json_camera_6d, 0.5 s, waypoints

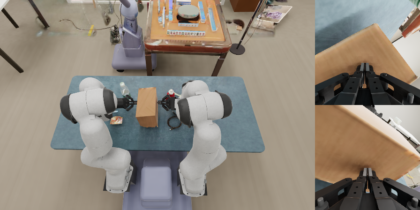R 18 -20 1263, -87 -5 49, 2 -100 -6, 1. L -164 -18 1270, 88 -4 47, -2 -100 -5, 1. Camera 1224, -1 -50 -87
{"right": {"position": [0.018, -0.020, 1.263], "rotation": [-0.492, 0.041, -0.870, 0.022, -0.998, -0.059], "gripper": 0.001}, "left": {"position": [-0.164, -0.018, 1.270], "rotation": [-0.469, -0.038, 0.883, -0.016, -0.999, -0.052], "gripper": 0.001}}

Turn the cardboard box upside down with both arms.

{"right": {"position": [-0.005, 0.012, 1.287], "rotation": [-0.581, 0.053, -0.812, -0.008, -0.998, -0.059], "gripper": 0.000}, "left": {"position": [-0.134, 0.011, 1.283], "rotation": [-0.551, -0.046, 0.833, -0.002, -0.998, -0.056], "gripper": 0.000}}
